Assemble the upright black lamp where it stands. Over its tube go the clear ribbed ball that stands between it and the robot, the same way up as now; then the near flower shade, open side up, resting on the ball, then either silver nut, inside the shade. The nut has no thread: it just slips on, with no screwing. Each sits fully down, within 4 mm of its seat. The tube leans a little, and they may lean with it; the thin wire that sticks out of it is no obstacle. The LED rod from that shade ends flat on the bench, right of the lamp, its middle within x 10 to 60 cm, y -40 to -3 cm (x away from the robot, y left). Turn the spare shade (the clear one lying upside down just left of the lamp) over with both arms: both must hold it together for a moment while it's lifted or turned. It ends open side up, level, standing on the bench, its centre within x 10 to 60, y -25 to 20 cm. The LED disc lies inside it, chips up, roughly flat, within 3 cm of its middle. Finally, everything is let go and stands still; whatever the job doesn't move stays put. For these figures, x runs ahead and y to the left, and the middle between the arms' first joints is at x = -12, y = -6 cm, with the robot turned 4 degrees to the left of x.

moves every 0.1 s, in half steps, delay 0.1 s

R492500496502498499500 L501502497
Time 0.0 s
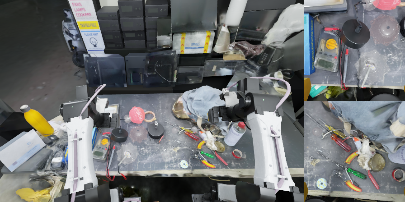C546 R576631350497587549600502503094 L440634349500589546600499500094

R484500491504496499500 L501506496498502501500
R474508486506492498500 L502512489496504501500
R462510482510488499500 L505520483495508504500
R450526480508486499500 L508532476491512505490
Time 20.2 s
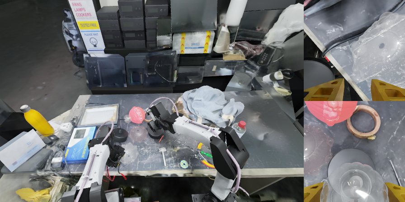C546 R501674377475577559581483556052 L450690328510598517550481585026

R501520510501504496500 L502534506
R501526510498504494500 L504540505
R501530510498504494500 L503538503
R500526513 L504534501
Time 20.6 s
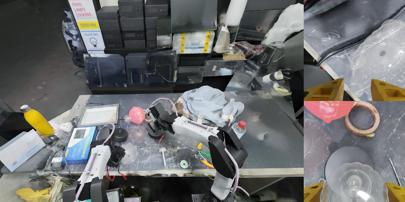C546 R501677378478578558581481555052 L449696329510598518550480584026

R500518511 L504520501
R500518511501502497500 L506518500
R501520510 L506518504
R501522510501504496500 L505520502
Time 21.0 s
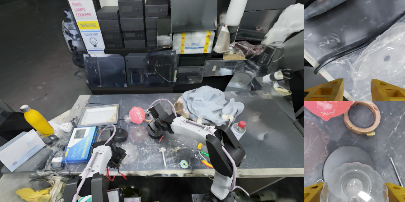C546 R501678378479578559581481555052 L450699330510598518550480584026

R503526509498504494500 L504518501
R503528509498504494500 L504516501
R501522508 L504514501
R501516508 L504512501
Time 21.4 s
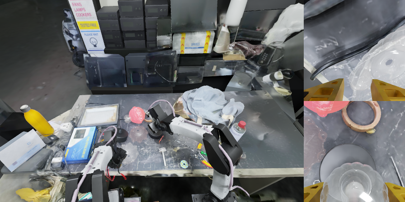C546 R501681379482580558581479554052 L450702330510598517550480584026

R499514509 L504510501
R499512509 L503506501
R501514508 L503504501
R502512506 L503504501
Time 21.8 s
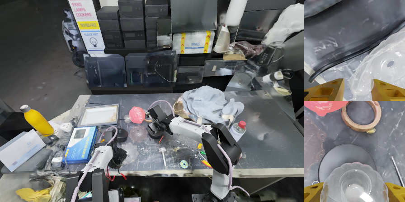C546 R501682379482579558581479554052 L450703330510598517550480584026

R502510506 L503504501
R502510506
R502510506
R502510506
R502510506
R503510503
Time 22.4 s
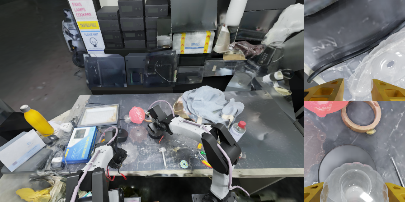C546 R501682380482579559582479554052 L451703330510598517550480585026

R503510501
R503506501
R502506499
R502504499
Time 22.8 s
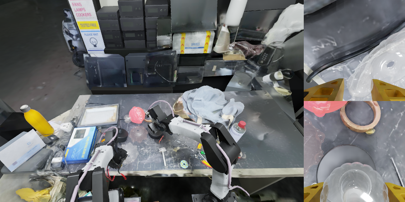C546 R501682380482579559582479554052 L451703330510598517549480585026

R502504499
R502504499
R502504499
R502504499
R500504500
R500504500
R500504500
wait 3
R500502500499500498518 L500500500500498500495
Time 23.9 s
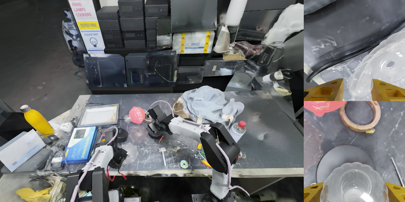C546 R501683380482579558582479554052 L451703330510598517549480585026

R502502499499500498518 L500500500500498500495
R500500500500500500511 L500500500500498500490
L500498500500500500490
R494476500503500503500 L500500500500500500491
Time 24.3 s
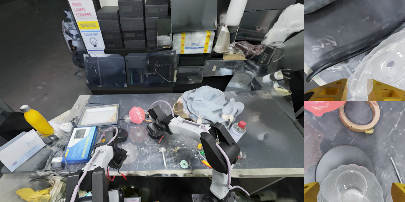C546 R501683380483579559582478553069 L451703330510598517549480585014

R488452502506500506500 L500498500500500500493
R482424498509498507500 L500498500500500500494
R480400490510498509500 L500498500500500500495
R483408487510498509500 L498498501500500500495
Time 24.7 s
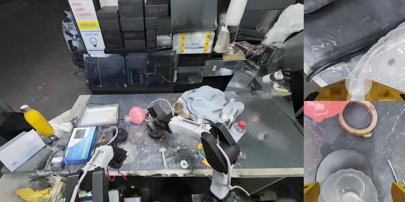C546 R501678381483578560582478553069 L451703330510598517549480585012

R487406477507496508500 L500498500500500500505
R498412465499496504500
R520424455490496501495
R533428450486496503495
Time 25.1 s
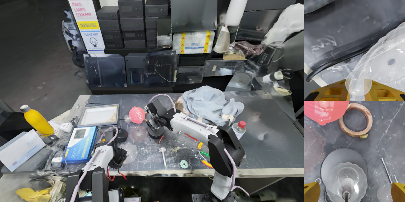C546 R503669377484580558581477554067 L451703330510598517549480585012

R549448446479496501490
R555464446475494501490
R547474458477494502493
R543480455475490502490
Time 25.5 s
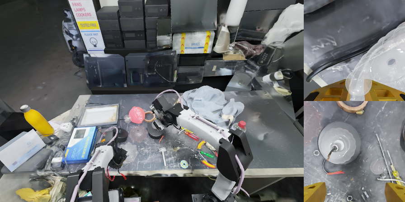C546 R514666370490588546581481555055 L451703330510598517549480585012

R544484446472488499491
R536482451477488502495
R528498458473488501490
R528520458466486499495
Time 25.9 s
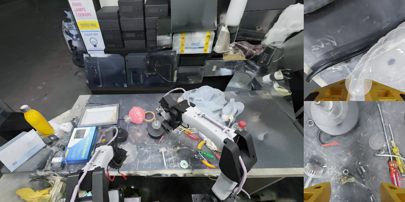C546 R522667363494595531579486560042 L451703330510598517549480585012

R521546463463488496490
R509570471464488496490
R503584471462488494493
R503562471471490497500
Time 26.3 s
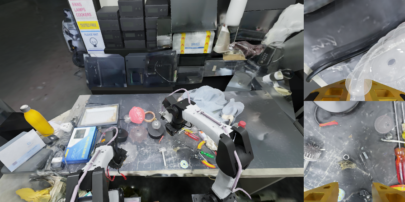C546 R526676360497599515577492564030 L451703330510598517549480585012

R503568467473492497500
R502572463476494498500
R502580465476494498500
R503574467476496498500
